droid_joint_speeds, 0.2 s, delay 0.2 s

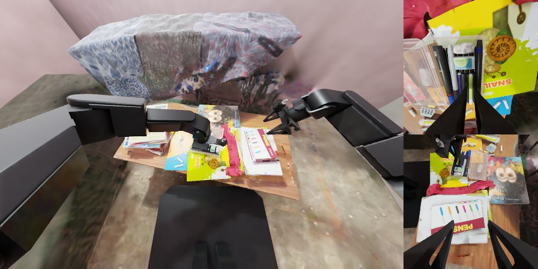R joints -30 46 30 -84 -61 71 64, 497 -239 167, 3 58 -81, 100 -6 0, 63. L joints 61 -21 -100 89 51 -27 -67, 454 41 55, 0 -1 -100, -97 25 0, 13. Torso joints 200. Base. Camera 217 23 572, 51 4 -86, 2 -100 -4

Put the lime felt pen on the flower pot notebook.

[0.00, 0.00, 0.00, 0.00, 0.00, 0.00, 0.00, 0.37, -0.01, 0.00, 0.00, -0.01, -0.03, 0.00, 0.01, 0.87, 0.000, 0.000, 0.000, 0.00]
